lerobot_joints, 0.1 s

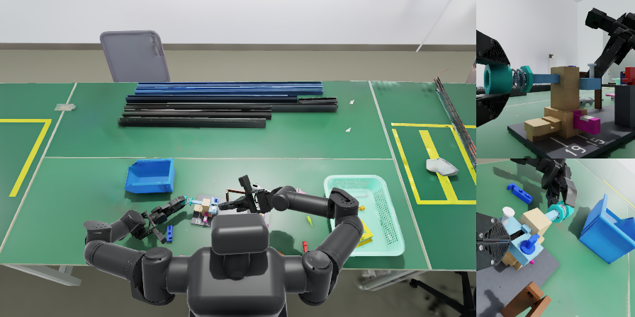R joints 115 -138 -85 -104 -101 20 -4, 385 82 102, 13 80 -59, 64 -52 -57, 3. L joints 131 115 79 -70 -42 -23 63, 413 270 99, 60 -80 -1, -1 1 -100, 37. Camera -161 -12 1384, 54 1 -84, 1 -100 -1
{"right_j1.pos": 114.9, "right_j2.pos": -137.9, "right_j3.pos": -84.7, "right_j4.pos": -104.5, "right_j5.pos": -101.4, "right_j6.pos": 20.0, "right_j7.pos": -3.6, "right_grip.pos": 3, "left_j1.pos": 131.1, "left_j2.pos": 115.2, "left_j3.pos": 79.2, "left_j4.pos": -70.2, "left_j5.pos": -41.9, "left_j6.pos": -23.1, "left_j7.pos": 63.5, "left_grip.pos": 34}

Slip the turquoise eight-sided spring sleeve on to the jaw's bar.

{"right_j1.pos": 114.9, "right_j2.pos": -137.9, "right_j3.pos": -84.7, "right_j4.pos": -104.5, "right_j5.pos": -101.4, "right_j6.pos": 20.1, "right_j7.pos": -3.6, "right_grip.pos": 2, "left_j1.pos": 131.2, "left_j2.pos": 115.0, "left_j3.pos": 79.3, "left_j4.pos": -71.2, "left_j5.pos": -41.6, "left_j6.pos": -22.5, "left_j7.pos": 62.7, "left_grip.pos": 0}
